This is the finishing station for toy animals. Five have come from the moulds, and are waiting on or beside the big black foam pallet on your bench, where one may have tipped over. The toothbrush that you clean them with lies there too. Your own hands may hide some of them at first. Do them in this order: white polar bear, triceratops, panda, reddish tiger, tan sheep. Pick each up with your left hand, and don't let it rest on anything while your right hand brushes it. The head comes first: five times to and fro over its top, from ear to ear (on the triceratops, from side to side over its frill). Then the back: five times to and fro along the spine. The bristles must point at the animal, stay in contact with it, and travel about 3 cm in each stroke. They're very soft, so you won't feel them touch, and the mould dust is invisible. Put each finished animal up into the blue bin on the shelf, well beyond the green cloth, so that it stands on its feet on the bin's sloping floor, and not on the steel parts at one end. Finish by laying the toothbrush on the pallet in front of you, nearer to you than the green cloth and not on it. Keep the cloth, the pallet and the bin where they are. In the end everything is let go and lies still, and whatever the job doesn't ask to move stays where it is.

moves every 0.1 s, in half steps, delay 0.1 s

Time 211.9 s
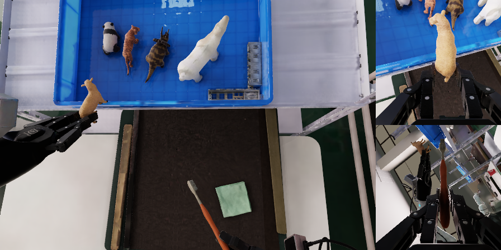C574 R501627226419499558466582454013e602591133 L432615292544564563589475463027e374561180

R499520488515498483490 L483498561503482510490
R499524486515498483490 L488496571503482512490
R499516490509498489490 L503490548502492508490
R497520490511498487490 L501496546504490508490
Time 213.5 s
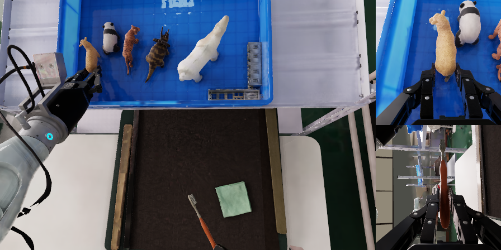C574 R499648215417516554519598500013e599593126 L422632328498559580600499504027e397575201

R491538480525492475490 L502502500500500500520
R493542480523490475490 L500502500500500500520
R493538482525490475490 L500502500500500500517
R495540482525490475490 L498500500500500500505
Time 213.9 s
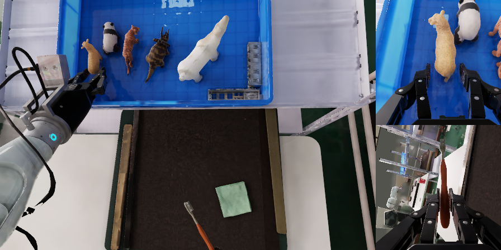C574 R498655211417522552537591520013e598594124 L423632328498560580600499503044e397575201

R493542482523490475490
R495542484525488475490
R493542486525488475490
R495542486523488475490
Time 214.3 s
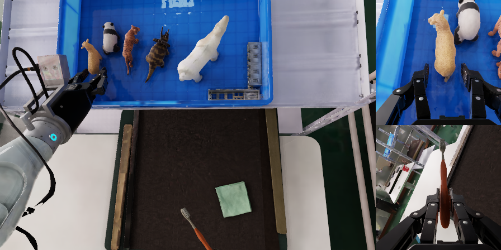C574 R497664208418528549550577540013e596596123 L423633328498560580600499503046e397575201

R495542488523486475490
R493540490525486477490
R496544494525486477490
R498546492523484475490
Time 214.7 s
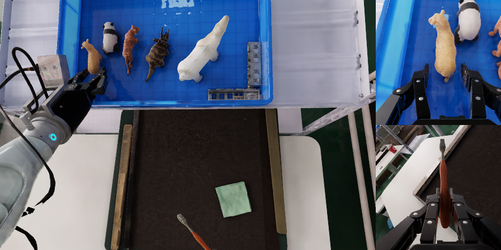C574 R496672205419534547558557558013e594598123 L422633328498560580600499503046e397575201

R498544496523484475490
R498542496525484477490
R496544496523482477490
R498544498523482477490
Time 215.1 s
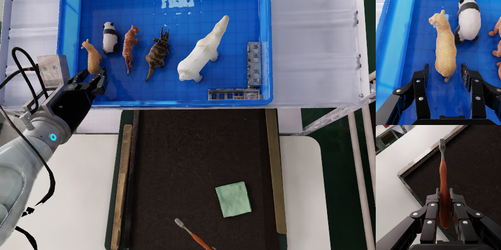C574 R496680204420540544559537572013e592600124 L422633328498560580600499503046e397575201

R498526500513490487490
R498524498509492489490
R498526500515488485490
R498528498515488485490
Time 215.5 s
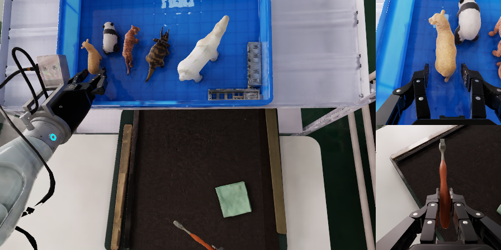C574 R496687204421545542554519582013e590602126 L422633328498560580600499503046e397575201

R498516498508492494490
R498514500506494496490
R498514500508494494490
R496514498508492492490
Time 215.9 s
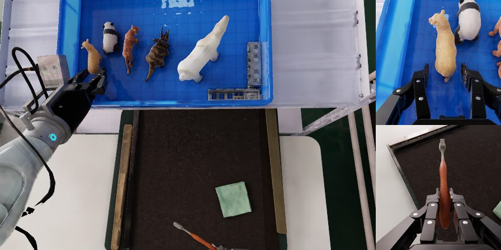C574 R496691204422547540550509586013e589603128 L422633328498560580600499503046e397575201

R498516500508492492490
R498514500508492494490
R498514498506494494490
R496506496
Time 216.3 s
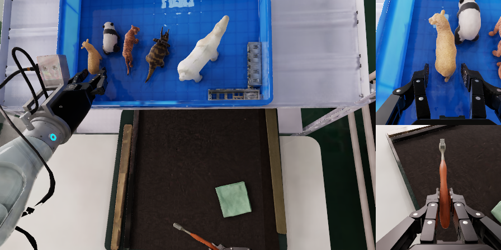C574 R496694204423550539546502589013e588604129 L422633328498560580600499503046e397575201

R494502498
R496500498
R496502498
R498502498
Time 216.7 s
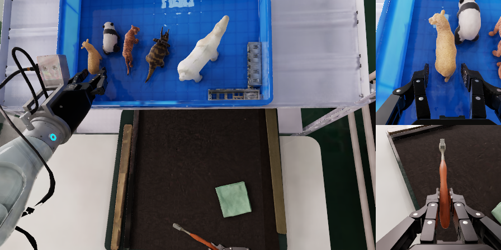C574 R496694204423550539545501589013e587605129 L422633328498560580600499503046e397575201

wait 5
R494518502 L502476492498502498500
R490534505 L501452482496506496500
R486542507 L495430480496508496500
R485544511 L489424479494506494500
R484538509 L487430481494504494500
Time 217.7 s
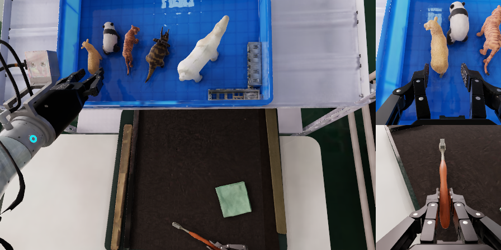C574 R494702205423551538544500590013e582608132 L424624323504563577600496498046e393569200

R490516507 L478438471496508496500
R496500504 L472448457494510496500
R500496504 L461452452494508494500
R500496504 L457464448496508494500
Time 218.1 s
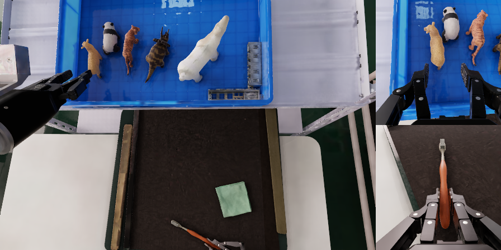C574 R492706205423551538545501589013e578611135 L423613316513567573599492490046e387561197

R500496504 L449480443496508496500
R502496504 L444490437494508496500
R502498502 L458494456496504498500
L458494458498502498540
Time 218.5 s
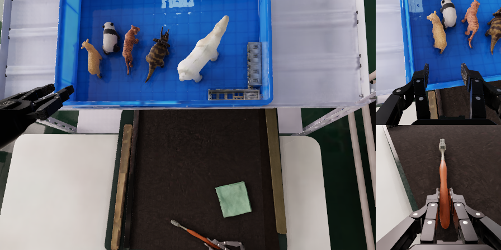C574 R492706206423550539545501589013e578611135 L416609305521568570598488483046e379557188

L463494444498508498540
L451496439498506498540
L457500454498502498521
L464502460496502500510
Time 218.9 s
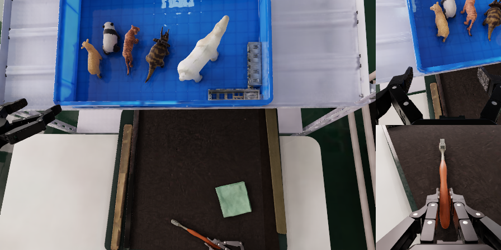C574 R492706206423550539545501589013e578611135 L411606296526568569596487477088e373555180

L474502461496504500500
L474500467498502498500
L478500473498502498500
L481504475
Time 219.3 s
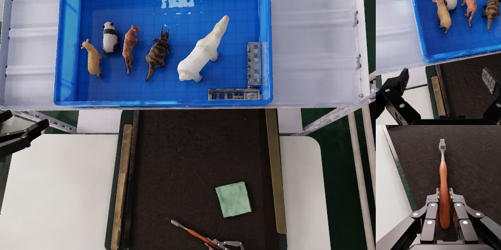C574 R492706206423550539545501589013e578611135 L405606289528568567596486474098e370554174

L487502481498502500500
L489502483
L489504483496502498500
L491504482
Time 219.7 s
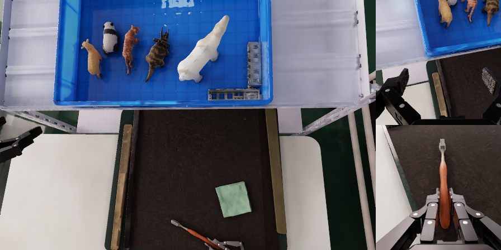C574 R492706206423550539545501589013e578611135 L403605285529569566595485473098e369554172

L491500486
L495498490
L498502494
L500502496
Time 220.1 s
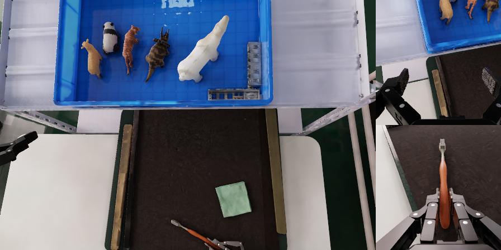C574 R492706206423550539545501589013e578611135 L401605283530569566595484473098e369553171

L502502496
L502502498
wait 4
R500506500
R500512500
R498510502
R496508502
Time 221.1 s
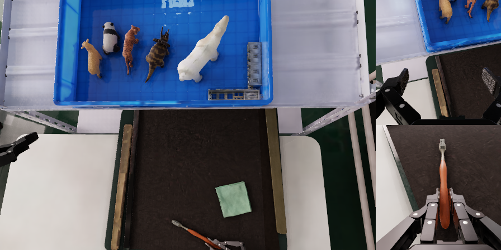C574 R493707205423550539545501589013e577612135 L401605283530570565595484473098e369553171

R498512502
R500516500
R498516502
R500514500
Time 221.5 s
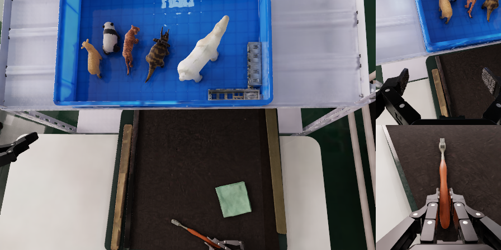C574 R492708206422549539545500589013e575613137 L401605283530570565595484473098e369553171

R500500500500500500490
R500500500
hold
hold
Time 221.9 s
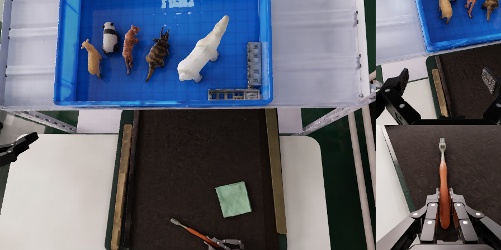C574 R492708206422549539545501589013e574613138 L401605283530570565595484473098e369553171

hold
R500504498500500500528
R500502500500500500528
R498502500500500500522
R500500500500500500506
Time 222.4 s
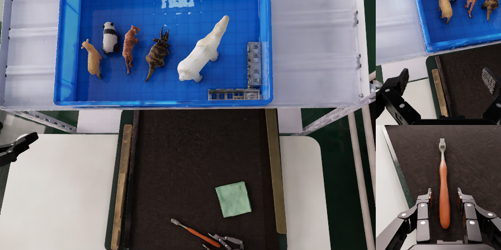C574 R492709206422549539545501589036e574613138 L401605283530570565595484473098e369553171

hold
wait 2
R504482498
R508464496
R517444489
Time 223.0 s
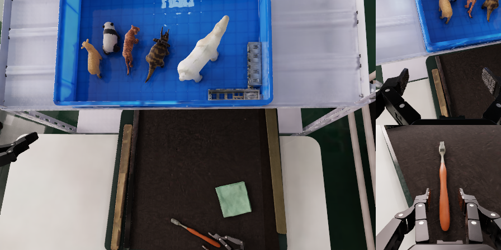C574 R492706206422548539545501589039e576612136 L401605283530570565595484473098e369553171

R523434487
R529426482502498500540
R533422478502498500540
R537418476500498502540
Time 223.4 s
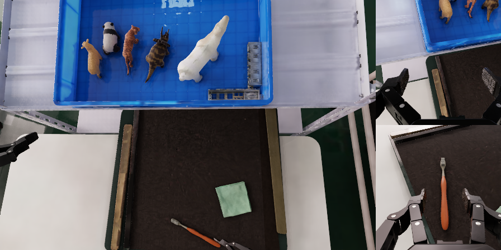C574 R496691203421548539545501589061e588603128 L401605283530570565595484473098e369553171

R539416478502498502527
R525452487502500500515
R508486496500500500506
hold
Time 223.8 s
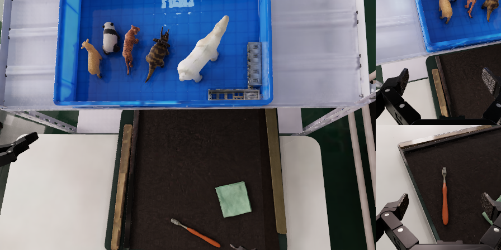C574 R501679200420547538544501590097e598594123 L401605283530570565595484473098e369553171

hold
hold
hold
hold
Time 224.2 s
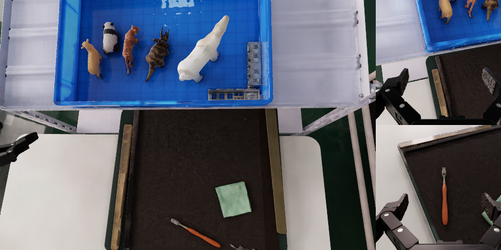C574 R501678200420547538544501590097e598594123 L401605283530570565595484473098e369553171

hold
hold
hold
hold
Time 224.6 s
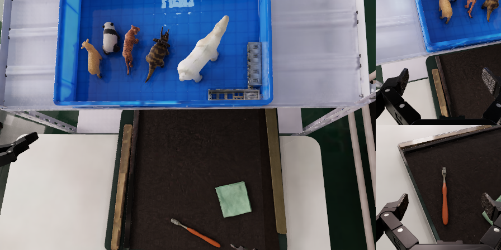C574 R502679200420547538544501590097e598594123 L401605283530570565595484473098e369553171

hold
hold
hold
hold
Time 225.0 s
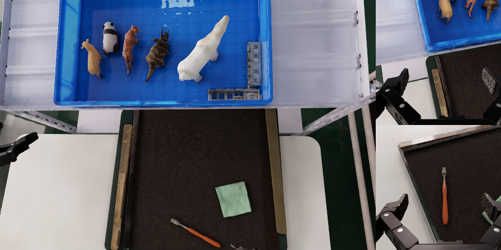C574 R502679200420547538544501590097e598594123 L401605283530570565595484473098e369553171

hold
hold
hold
hold
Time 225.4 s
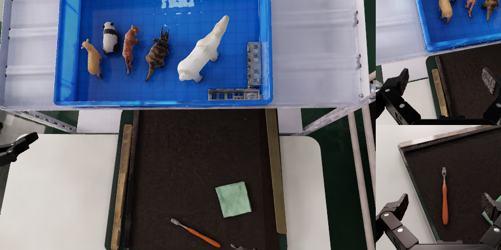C574 R502679200420547538544501590097e598594123 L401605283530570565595484473098e369553171

done
